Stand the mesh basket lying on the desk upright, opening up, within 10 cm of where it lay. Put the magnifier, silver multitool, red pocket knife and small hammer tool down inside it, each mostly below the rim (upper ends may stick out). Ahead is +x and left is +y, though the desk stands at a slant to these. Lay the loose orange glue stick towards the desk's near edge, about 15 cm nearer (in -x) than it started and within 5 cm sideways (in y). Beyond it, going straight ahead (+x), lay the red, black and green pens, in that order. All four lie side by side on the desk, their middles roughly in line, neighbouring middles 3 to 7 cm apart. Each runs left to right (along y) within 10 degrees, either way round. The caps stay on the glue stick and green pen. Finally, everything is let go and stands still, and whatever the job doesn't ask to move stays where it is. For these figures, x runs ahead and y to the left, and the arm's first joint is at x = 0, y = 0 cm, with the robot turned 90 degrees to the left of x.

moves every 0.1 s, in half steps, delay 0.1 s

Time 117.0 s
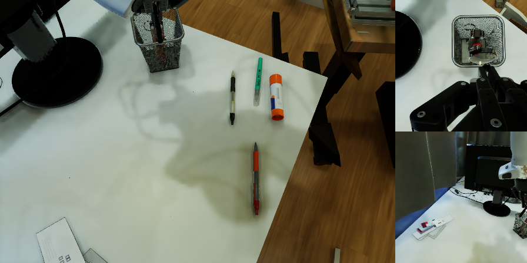C563 R483591350490590543598500522009e564480402

R503500504
R503500504
R503500504
R503500504
R497504531
R491510560
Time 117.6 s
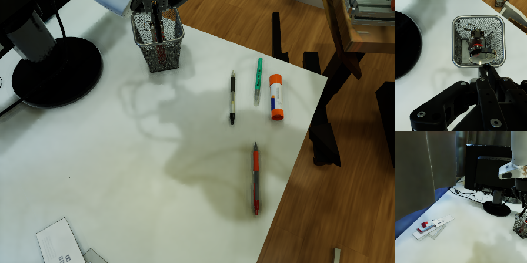C563 R483591351490590543598500522009e563480403

R489536569
R488558563
R493562548496494501490
R498566527496494501490
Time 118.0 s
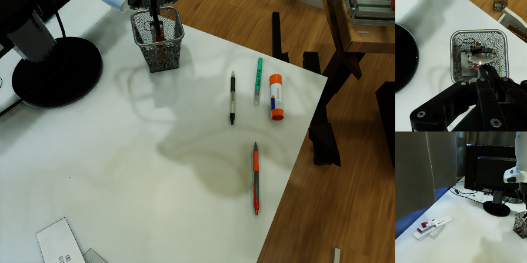C563 R481596360492589544598499520009e562480405

R500566510
R496564501
R493550497
R491542495
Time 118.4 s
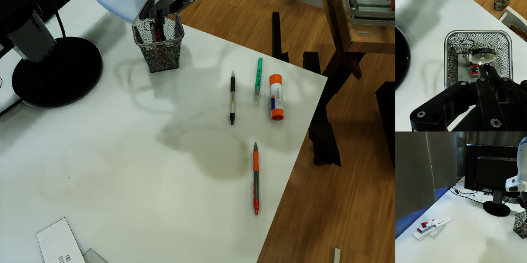C563 R482605362492590544597498523009e560481406

R489536496
R487526496
R487526496
R487524496
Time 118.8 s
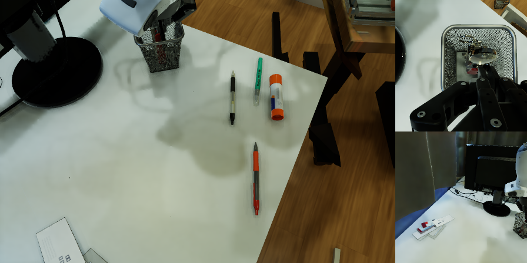C563 R483609363492590543597498523009e559483405

R487526496
R487526494
R487528494
R485528494
